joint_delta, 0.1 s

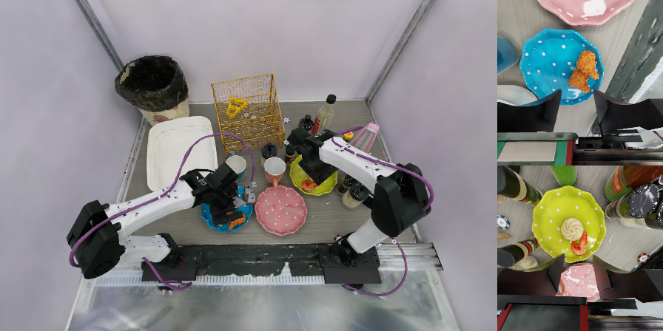R joints 29 94 69 -65 29 86, 275 -212 99, 26 -42 -87, -84 -55 1, 60. L joints -48 75 47 -46 10 30, 146 122 74, 5 -33 -94, -98 -18 1, 70. Camera -119 17 849, 51 2 -86, -1 -100 -3

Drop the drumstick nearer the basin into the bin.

R500500500500500500501 L503502484516501505501
